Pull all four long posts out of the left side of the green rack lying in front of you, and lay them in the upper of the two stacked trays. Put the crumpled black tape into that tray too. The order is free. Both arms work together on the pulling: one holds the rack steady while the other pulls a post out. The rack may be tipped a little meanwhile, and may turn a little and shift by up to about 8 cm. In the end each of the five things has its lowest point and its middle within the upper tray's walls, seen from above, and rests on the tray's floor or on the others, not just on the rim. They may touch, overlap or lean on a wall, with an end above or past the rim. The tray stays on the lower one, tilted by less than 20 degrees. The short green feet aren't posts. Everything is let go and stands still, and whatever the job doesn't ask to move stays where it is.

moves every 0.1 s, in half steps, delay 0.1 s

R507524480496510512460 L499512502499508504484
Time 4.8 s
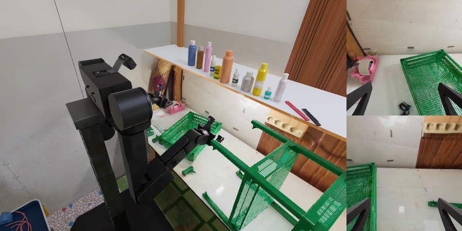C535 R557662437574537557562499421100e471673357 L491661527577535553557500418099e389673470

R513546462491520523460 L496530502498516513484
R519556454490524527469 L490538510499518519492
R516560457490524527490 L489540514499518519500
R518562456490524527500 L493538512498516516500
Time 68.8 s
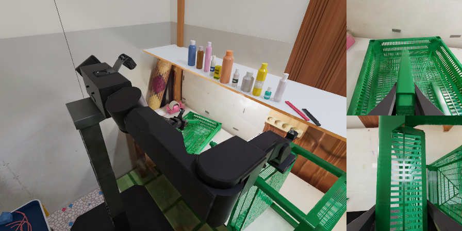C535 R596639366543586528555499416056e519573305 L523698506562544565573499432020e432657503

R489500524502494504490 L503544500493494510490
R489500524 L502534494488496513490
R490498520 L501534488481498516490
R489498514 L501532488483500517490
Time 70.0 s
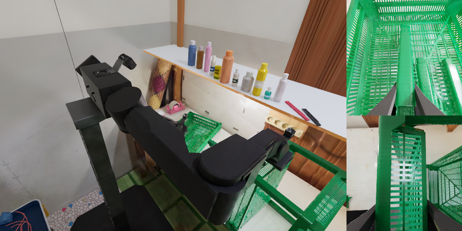C535 R595639369542586529557501418056e520573305 L521712504547570553575499434021e436656502

L503506500
L504504498
L503504500
L503504500
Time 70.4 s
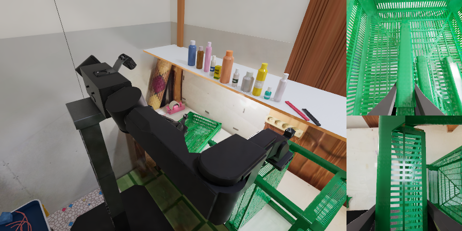C535 R595639369542586529557501418056e520573305 L521713504547571552575499434021e437656502

hold
hold
hold
hold
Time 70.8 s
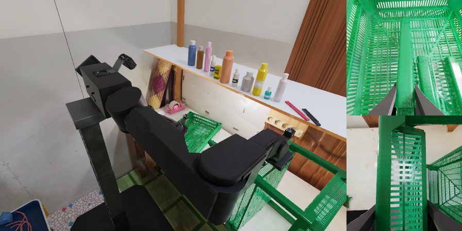C535 R595639369541586529557501418056e520573305 L522713504547571552575499434021e437655502

L502498497
L502498497
L502498497
L502498497
L502498497
hold
hold
L502498497
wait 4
L500498500500500500530
L500500500500500500530
L502498501501500498526
L500498503501500498506
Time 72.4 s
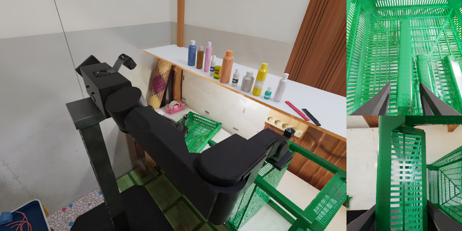C535 R595639369541586529557501418056e520573305 L521713504547571552575499434049e437655502

hold
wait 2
L490474493501504498500
L483446483501510496500
L485424479501518488500
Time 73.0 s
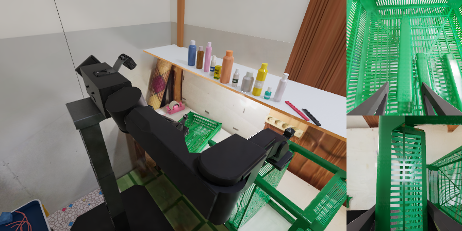C535 R595639369541586529557501418056e520573305 L520710499548572550573498432049e436654504

L482422491504516488500
L483424483504518488500
L491428466499522487500
L495434456501526486500
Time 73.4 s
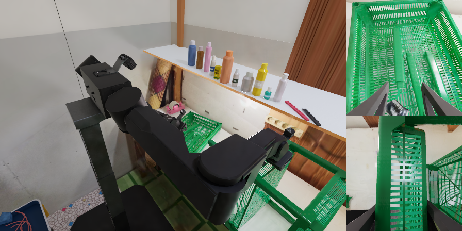C535 R595639369541586529557501418056e520573305 L517696494559568543564493424049e433652510

L498440456502526484500
L498450449502528484500e479498512
L501452448500528483500e478500509
L493464445498526486500
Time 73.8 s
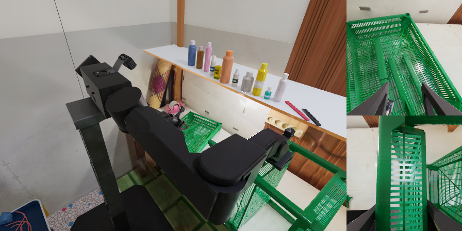C535 R595639369541586529557501418056e520573305 L520684483575559531546487412049e431650513

L487470443498528489500
L490468443499528487500
L495462446501526486500
L495462446501528486500
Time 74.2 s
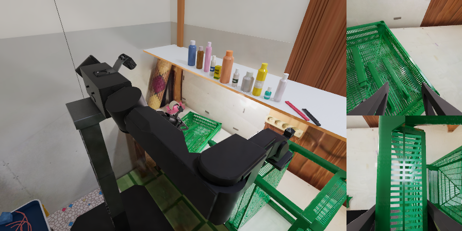C535 R595639369541586529557501418056e520573305 L520677470584552514527481405049e430649514

L496460448501528486500
L499456454503526485500
L503454452503526482500
L501456448502528484500
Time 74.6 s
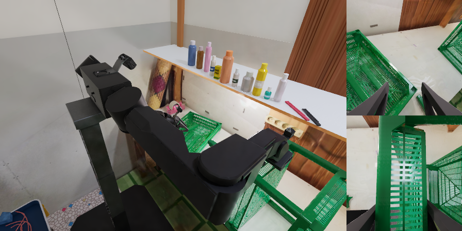C535 R595639369541586529557501418056e520573305 L520669457591542495505479402049e431648515

L500458450501526486500
L502454450502526484500
L503456445500528483500
L503456442500528483500
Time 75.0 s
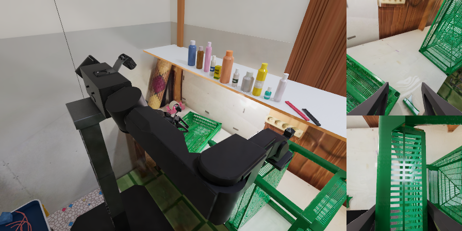C535 R595639369541586529557501418056e520573305 L520661445592533477483480404049e434645516

L504456441502526484500
L506452435500528483500
L504450434499530482500
L505454439499528484500
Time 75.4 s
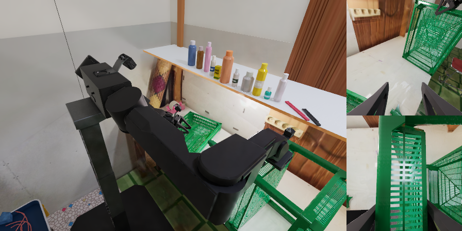C535 R595639369541586529557501418056e520573305 L521652432588522458462483409049e440642516

L507460440501526486500
L508460439499526484500
L508464439501528486500
L514468443502526487500
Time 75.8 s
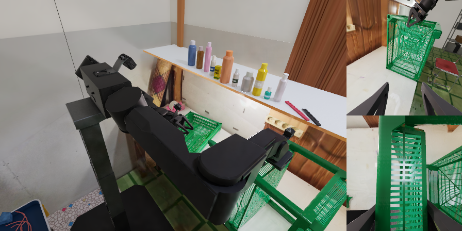C535 R595639369541586529557501418056e520573305 L521643419580512441442487420049e447639514

L522466444501526486500e547480480
L530472443501524486500
L539474447499522487500
L548476448501520486500
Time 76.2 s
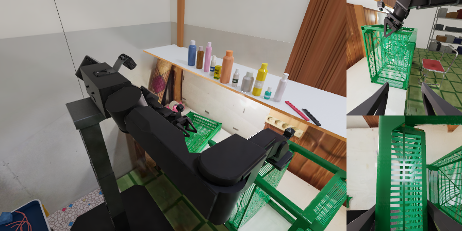C535 R595639369541586529557501418056e520573305 L523637406566504425425493434049e457635510

L554478453502518487500
L554488450502514491500
L558490451502508494500
L550498452502504497500
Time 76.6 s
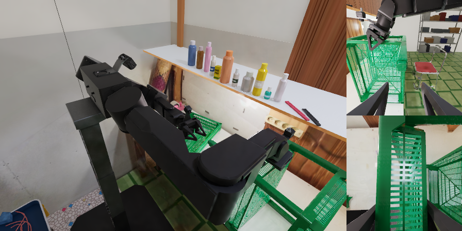C535 R595639369541586529557501418056e520573305 L532633394556499417417499444049e467630502

L542498459
L534502468
L522502484
L519502487
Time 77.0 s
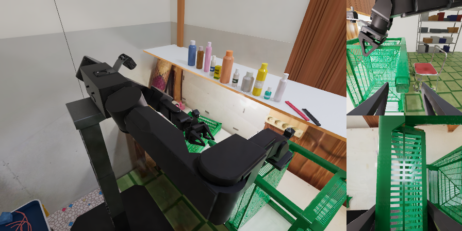C535 R595639369541586529557501418056e520573305 L537633387556499417417500444049e473628494

L519502487
L520500483
L515498483
L513500489
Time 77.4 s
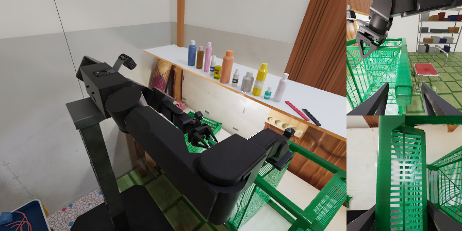C535 R595639369541586529557501418056e520573305 L540633384556499417417500444049e475628491

L514502491
L513500489
L512500487
L508500493
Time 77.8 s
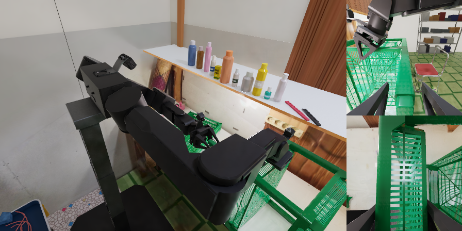C535 R595639369541586529557501418056e520573305 L542633382557499418418500443049e477627489

L505500496
hold
hold
hold
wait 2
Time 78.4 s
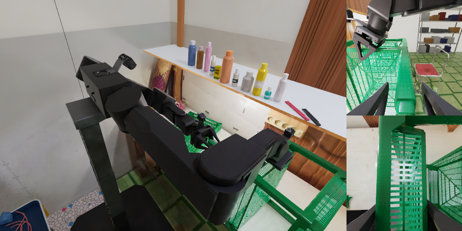C535 R595639369541586529557501418056e520573305 L543633381557499418418500443049e477627488

hold
hold
L500500500500502500460
L499500502500502500460
L503500502500500500465
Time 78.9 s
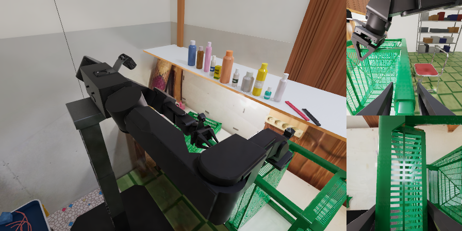C535 R595639369541586529557501418056e520573305 L543633381556499417417500444021e477627488

L500500500500500500480
L500500500500500500480
L500500500500500500480
R505500494 L487500518
R508500489500498500490 L476500537
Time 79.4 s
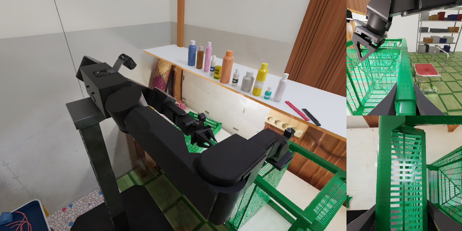C535 R595639369541586530557501418056e520573306 L542633381556499417417500444020e477627490

R512500484 L466502552
R520500470500502497490 L463504564
R527500460498506496490 L461504563
R521502461498508499490 L472502549
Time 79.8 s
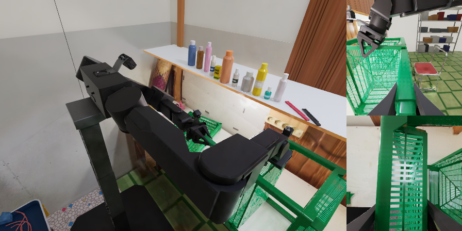C535 R596639369539586532561502421056e520573306 L537634391556500417417500444020e473627496

R517500467 L475498531
R514500471500506497490 L485498521
R512500474 L488502523
R510502473 L488502523
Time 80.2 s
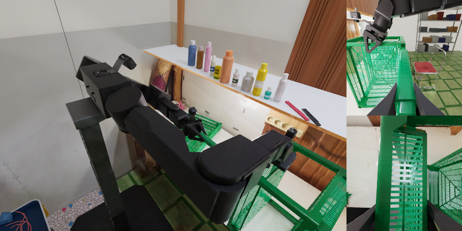C535 R597639368539586532562502421056e520573306 L534633393555499417417500445020e470628501

R511502471 L487502528
R511502471 L490504527
R511502471 L489502524
R511502471498504499490 L491502523
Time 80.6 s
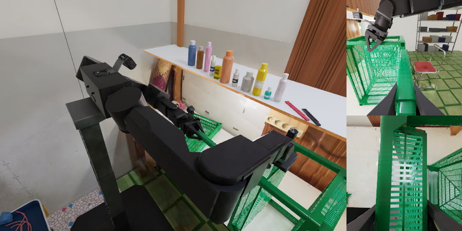C535 R597639367539586533562502422056e520573306 L532633396556500417417500444020e468628504

R510502470 L491500523
R510502473498506499490 L494502518
R508502476498506499490 L497500515
R508502476498506499490 L499500512
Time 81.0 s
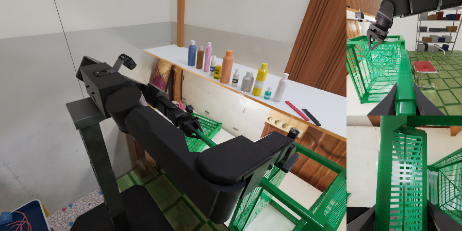C535 R598639367539586533563502422056e520573306 L531633397555500417417500445020e467628505

R508502476498506499490 L499500512
R505502479498506499490 L499500512
R504500488 L499500512
L500502510
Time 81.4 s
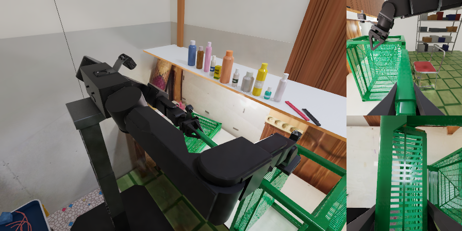C535 R599639364540586531561501421056e520573305 L531633398556499417417500444020e466628505

L501502506
hold
hold
hold
R500500497500500500540 L502520524500488503490
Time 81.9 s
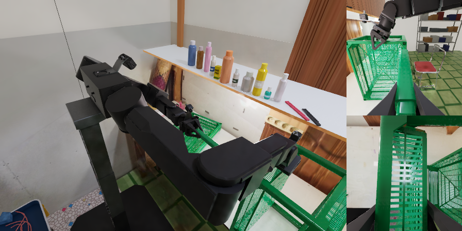C535 R599639364540586531561501421056e519573305 L531633399556500417417500444020e465629507

R498500499500500500540 L506538546501478506490
R498500499500500500540 L500554557499474512490
R497498508500498500520 L500554557500474510490
R497496510501498498505 L498548550500476507490
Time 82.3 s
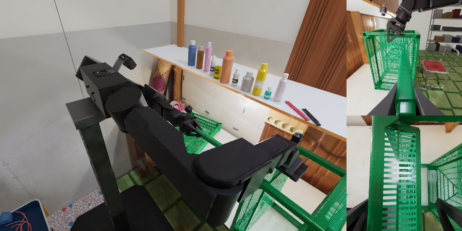C535 R599639362540586530559501420099e519573305 L533641410570503429429498430020e459633509

R497496510 L498548550498474509490
R497498508 L496548552498474509490
R497496508 L494544555498474509490
R496496505 L492538558498474509490
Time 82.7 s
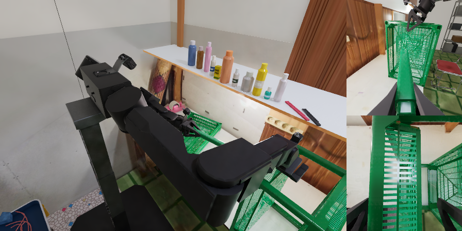C535 R599639363540586530560500420099e519573305 L534650422583507444444494417020e450639512

R498496503 L488534561498474509490
R498492499 L482532561498474509490
R495486494 L481528563500474507490
R493476492 L479526562500474507490
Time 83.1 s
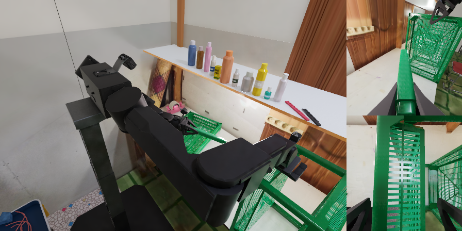C535 R598639363540587530560500420099e518574304 L532656436592512462463492408020e442643514

R493470492 L481524560498474509490
R492468494 L481524560498474509490
R490470493 L481524560500474507490
R490470493 L479526562500474507490
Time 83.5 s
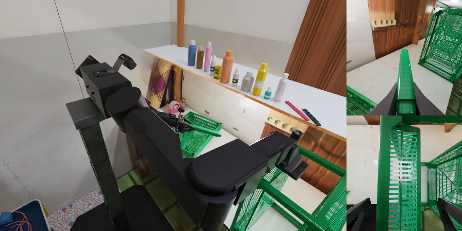C535 R596635361540587530560500420099e515575302 L529661450597517481483490402020e434646516

R490470493 L479528562498474509490
R489470492 L480528565498474509490
R487472491 L481526563500474507490
R486474489 L481528563501474508490
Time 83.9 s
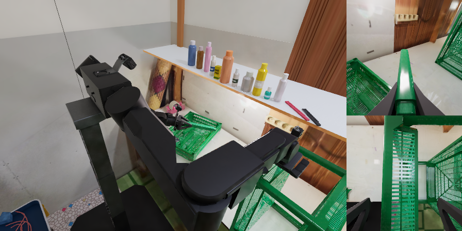C535 R593630359540587530560500420099e511576299 L525666464598522500503490401020e428648516

R484476488 L481528563500474510490
R482478487 L481528566500472507490
R482478487e475526484 L481530566500472507490
R482480487e476528485 L480534565500474510490
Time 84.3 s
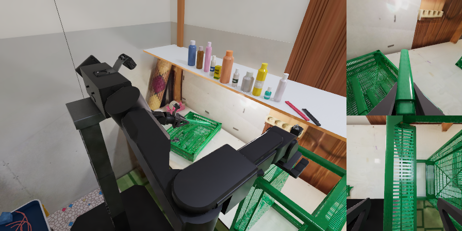C535 R590626356540587529560500420099e507579296 L522670477595526519522490403020e423650516

R482484491 L482534569500472510490
R475498487 L481536573500470510490
R476494482 L480540567499472512490
R477488483 L480540567499472512490
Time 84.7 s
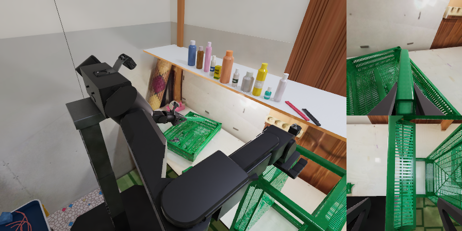C535 R586625354540587530560500420099e503583294 L519674491588531537541492409020e420651516

R479486485 L481538570499472512490
R483486490 L481542570499472512490
R486486489 L480544567499470512490
R490490493 L484560555499472512490
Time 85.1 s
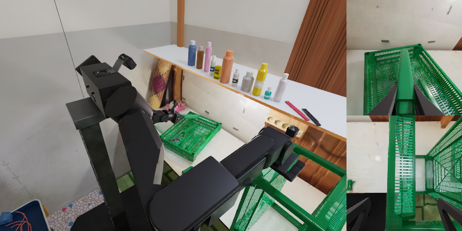C535 R582623351540587530560500420099e499585292 L515680506576536554559495419020e419653514

R498492496 L492570538500474510490
R500494500 L501584513496478509490
R500494500 L508590496493482510490
R500494500 L505586494489484514490
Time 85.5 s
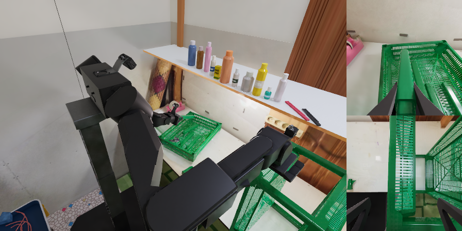C535 R581623351540586530560500420099e497586291 L514692513566538565571498430020e420656509

R501494498 L500576493487488518490
L502552491489492512490e514516471
L501544486485496514490e512508484
L500540480481498516490
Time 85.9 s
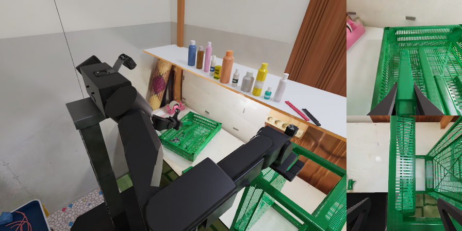C535 R582622351540586531560500420099e497586291 L513703514557549566576500435020e423659505

L501536478480500517490
L501528481486502512490
L502524484487502511490
L499528484486500512490
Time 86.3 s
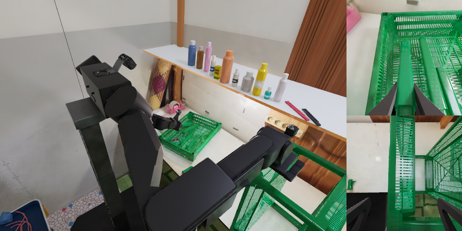C535 R582622351541586531560500420099e497586291 L513707513553560560576499435021e424658506

Re502488501 L498528486488500513490
Re502488501 L495530486488500513490
R497508500 L495530486488502513490
R499504504 L494528488489500512490
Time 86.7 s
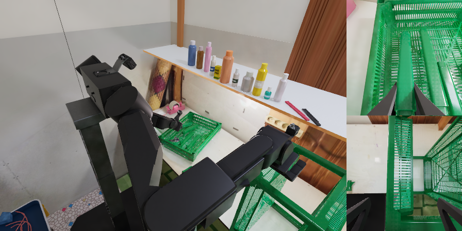C535 R582621350542586530559499419099e497585291 L513710512549567555576499434021e425657506

R498504506 L497522488491500508490
R499502504 L498516489495500506490
L499514492
L499514492
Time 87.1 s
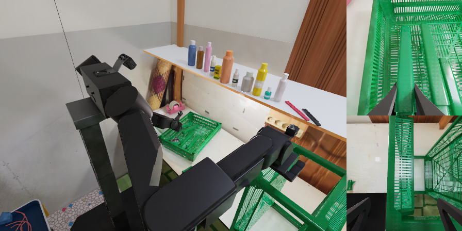C535 R582622350541586530559500420099e497585291 L513711511548570554575499434021e426656507

L499514492
L499514492
L499510492
L502504491
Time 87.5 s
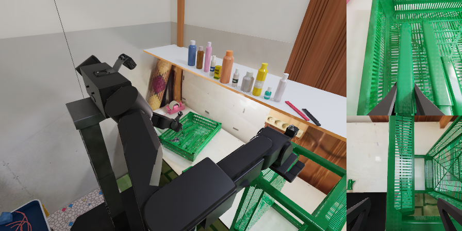C535 R581623350541586530559500420099e497585291 L512712511546571554576500434021e426656507

L500502493
L503502492
L504500495
L504500495
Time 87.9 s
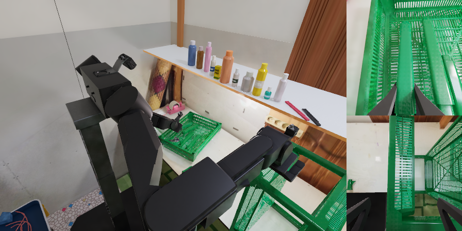C535 R581622350541586531560500420099e497585291 L512713511546571553576500435021e427656507

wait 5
L500498500501500498522
L500498500501500498522
L500498500500500500520
hold
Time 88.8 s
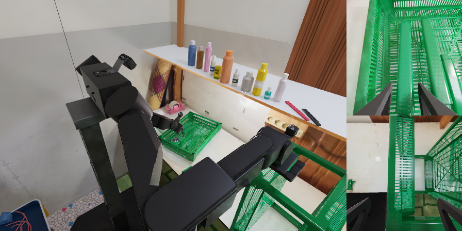C535 R582622350541586531560500420099e497585291 L512713510546571553576500435041e427657506

hold
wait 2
L492476494
L485452487
L491432481502504494500
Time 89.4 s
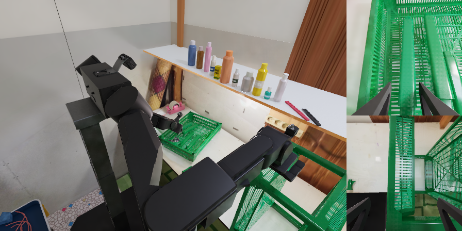C535 R582622350541586531560500420099e497585291 L510711507544573552576500435041e427656507

L490424497505504494500
L481430499505504496500
L482430494505504496500
L477434491504506495500
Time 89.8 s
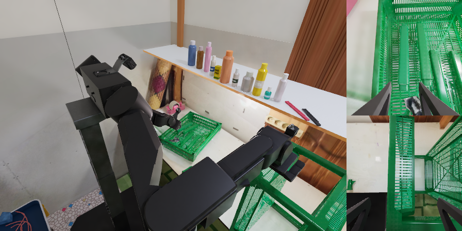C535 R582622350541586531560500420099e497585291 L507699503545573552576500435041e427652512

L476434492505508494500e490478530
L466438495506508495500e485476531
L463446490505510496500
L466442489506512495500
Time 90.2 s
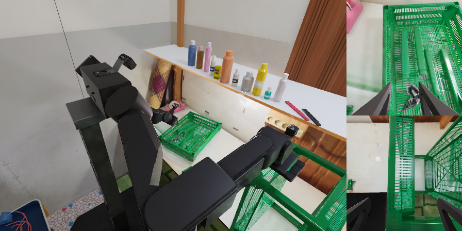C535 R582622350541586531560500420099e497585291 L501687500550570551572499431041e427649516

L462446492504510495500
L456454490501510498500
L449460488503510500500
L465480497e468500509
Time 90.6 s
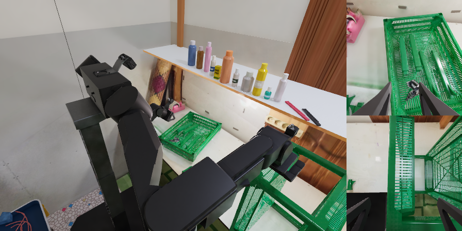C535 R582622350541586531560500420099e497585291 L496675497557566549566499425041e424647519

L480500503e479504502
L487508508
L492502511
L492504511
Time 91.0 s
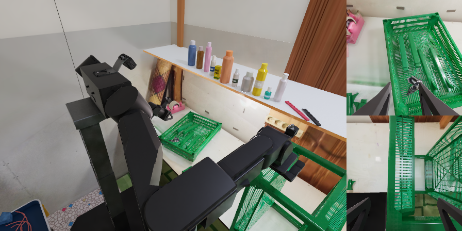C535 R582622350541586531560500420099e497585291 L494674495557566548565499424041e421647520

L490504510
L490504510
L495502506
hold
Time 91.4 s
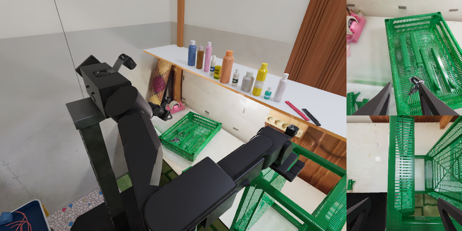C535 R582622350541586531560500420099e497585291 L493675497556567549566499425041e421647520

hold
hold
hold
hold
